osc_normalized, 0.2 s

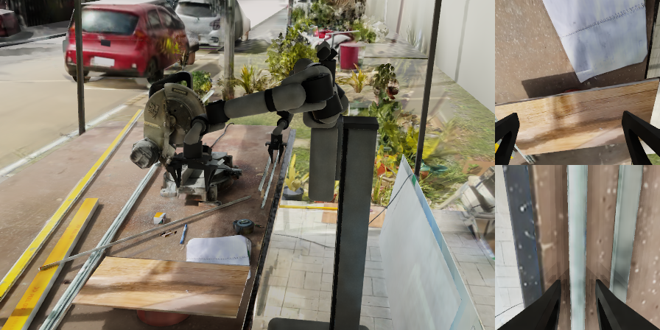R 203 -559 15, 1 16 -99, 100 -1 1, 30. L 370 422 276, 2 9 -100, -99 15 -1, 89. Camera 12 1789 853, 13 -93 -34, -99 -14 0

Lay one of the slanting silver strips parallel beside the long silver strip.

[-0.005, 0.005, 0.056, 0.003, 0.005, 0.000, 0.33, 0.000, 0.000, 0.000, 0.000, 0.000, 0.000, -0.99]
